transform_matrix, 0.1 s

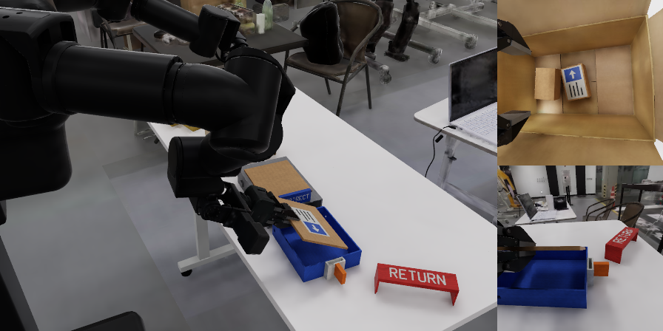R 432 -219 117, 87 -4 -50, -50 3 -87, 5. L 525 327 117, 0 17 -99, -100 -2 0, 74. Camera 39 -869 761, 34 75 -56, 91 -42 0
right matrix: -0.052 -0.499 0.865 0.432 -0.999 0.027 -0.045 -0.219 -0.001 -0.866 -0.500 0.117; gripper: 0.005
left matrix: 0.023 -1.000 -0.003 0.525 -0.985 -0.023 0.169 0.327 -0.169 -0.001 -0.986 0.117; gripper: 0.074

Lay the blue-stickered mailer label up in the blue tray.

right matrix: -0.061 -0.490 0.870 0.437 -0.998 0.027 -0.054 -0.216 0.003 -0.871 -0.491 0.107; gripper: 0.000
left matrix: 0.022 -1.000 -0.004 0.525 -0.985 -0.023 0.169 0.327 -0.169 0.000 -0.986 0.117; gripper: 0.075
